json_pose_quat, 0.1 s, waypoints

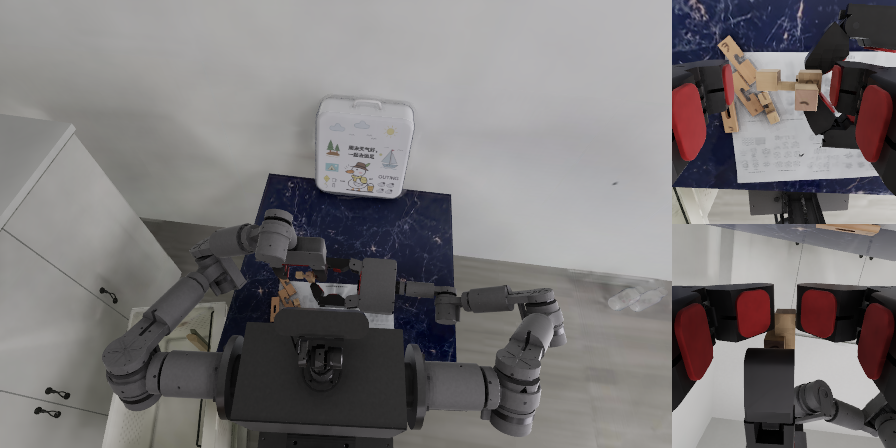R 380 71 125, 10 99 -13, -98 8 -16, 2. L 380 93 170, 16 -5 -99, -8 -100 4, 106. Camera -156 -29 1333, 54 2 -84, 4 -100 1
{"right": {"position": [0.380, 0.071, 0.125], "rotation": [0.525, -0.546, 0.514, 0.402], "gripper": 0.002}, "left": {"position": [0.380, 0.093, 0.170], "rotation": [0.023, 0.996, -0.040, 0.080], "gripper": 0.106}}

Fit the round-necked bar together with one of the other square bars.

{"right": {"position": [0.381, 0.070, 0.123], "rotation": [0.523, -0.546, 0.517, 0.403], "gripper": 0.000}, "left": {"position": [0.380, 0.103, 0.170], "rotation": [0.018, 0.996, -0.038, 0.077], "gripper": 0.105}}
